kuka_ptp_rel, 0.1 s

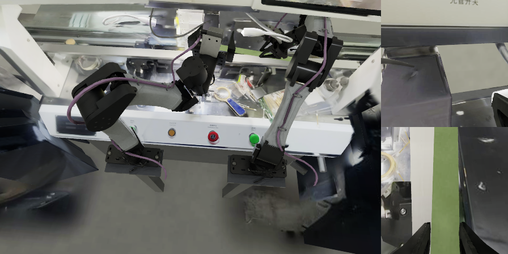R joints -16 135 121 -82 -41 -103, 450 -241 129, 9 66 -75, 99 -10 3, 25. L joints -53 87 39 66 -39 11, 329 -35 330, 95 -22 24, -23 -97 0, 90. Camera -204 0 826, 39 3 -92, 9 -100 0

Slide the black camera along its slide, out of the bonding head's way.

R: PTP_REL {A1 -0.05, A2 0.18, A3 0.11, A4 -0.10, A5 -0.26, A6 -0.12}
R: GRIP(0.0)
